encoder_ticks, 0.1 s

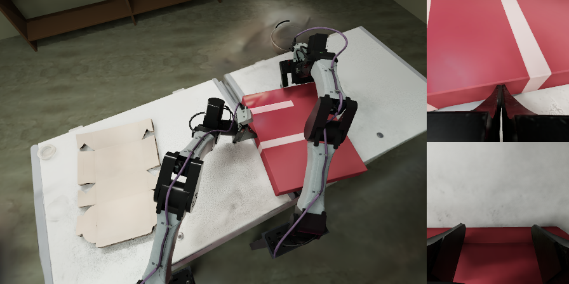R joints -30 148 138 -46 -12 -18, 531 -514 58, 58 -10 -81, -16 -99 1, 86. L joints -38 147 108 8 69 27, 361 -252 50, -34 -92 -18, -94 34 4, 0. Camera 31 49 793, 43 -17 -89, -37 -93 0
1702,3728,3618,1521,1916,1846,86,1612,3723,3277,2144,2837,2354,0

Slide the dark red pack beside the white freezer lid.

1675,3756,3624,1439,1918,1833,87,1547,3745,3285,2205,2839,2325,0
